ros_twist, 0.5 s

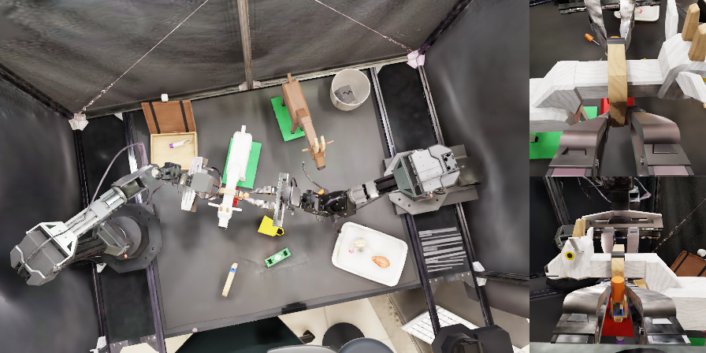R 40 75 198, 32 95 -3, 95 -32 -2, 13. L 70 150 177, -29 -66 -69, -91 41 -1, 13. Camera -89 61 1346, 15 -4 -99, -19 -98 1

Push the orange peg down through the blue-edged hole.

right_twist: {linear: {x: 0.002, y: 0.003, z: -0.024}, angular: {x: 0.00, y: 0.00, z: 0.00}}
right_gripper: {position: 0.000}
left_twist: {linear: {x: -0.003, y: 0.000, z: 0.001}, angular: {x: 0.01, y: 0.00, z: -0.01}}
left_gripper: {position: 0.000}
